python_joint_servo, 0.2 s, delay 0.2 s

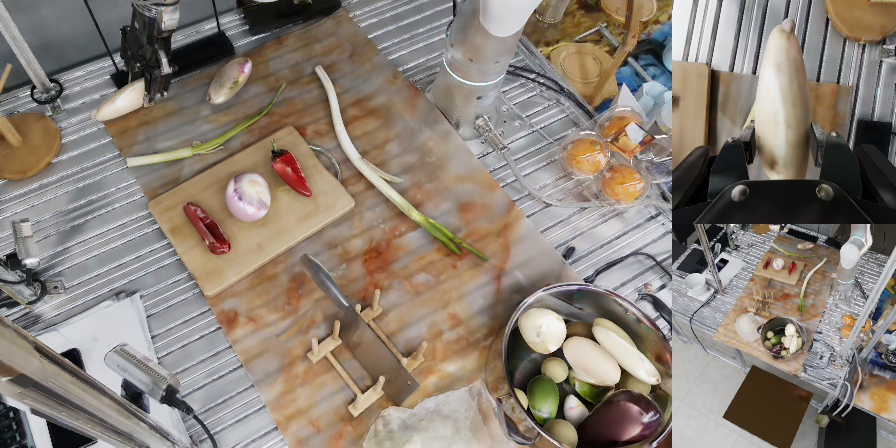R joints -12 -15 1 124 7 72 -28, 591 -214 170, 38 -3 -92, 18 -98 10, 46. Camera 623 546 990, -24 -39 -89, -88 48 2
arm.servo_j([-0.203, -0.266, 0.018, 2.165, 0.123, 1.251, -0.492])
arm.gripper.move(0.046)

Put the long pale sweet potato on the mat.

arm.servo_j([-0.324, -0.383, 0.031, 2.213, 0.098, 1.426, -0.505])
arm.gripper.move(0.006)
